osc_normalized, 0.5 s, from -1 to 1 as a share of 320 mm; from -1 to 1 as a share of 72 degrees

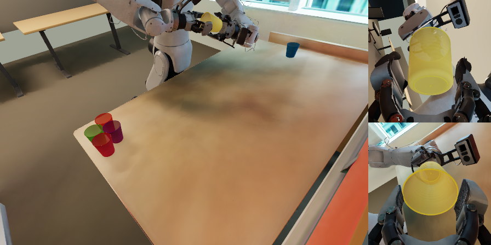R 364 -108 366, 29 94 -20, 85 -35 -41, 80. L 370 -74 346, -17 -89 42, 2 42 91, 76. Camera 985 -779 616, -59 46 -67, 67 74 -8

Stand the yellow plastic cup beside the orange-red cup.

[-0.018, -0.089, 0.040, 0.000, 0.000, 0.000, -0.21, 0.014, 0.073, -0.036, 0.000, 0.000, 0.000, -0.29]
